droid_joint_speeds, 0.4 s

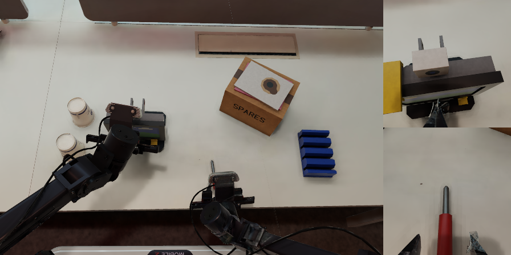R joints 60 68 22 -4 43 37, 232 -144 51, 82 6 -57, 8 -100 1, 42. L joints -43 78 68 -32 -26 -21, 348 93 196, 75 -15 -64, -19 -98 1, 0. Camera 8 -11 957, 41 -6 -91, -2 -100 6

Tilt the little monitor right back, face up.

[-0.10, 0.50, -0.20, 0.77, -0.07, -0.10, 0.53, 0.21, 0.30, 0.39, -0.10, 0.17, 0.12, 1.00]
